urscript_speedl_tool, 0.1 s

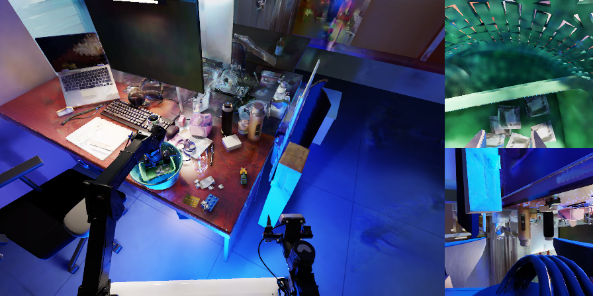R 223 751 303, -4 27 96, -100 -4 -3, 88. L -280 777 563, -9 96 27, 97 1 26, 31. Camera 839, 1 76 65, 100 -1 0

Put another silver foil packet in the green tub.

speedl(in_tool([0.000, 0.000, 0.000, 0.00, 0.00, 0.00]), a=5) # right
rq_move(0) # right
speedl(in_tool([0.007, 0.017, -0.072, 0.00, 0.00, 0.00]), a=5) # left
rq_move(165) # left
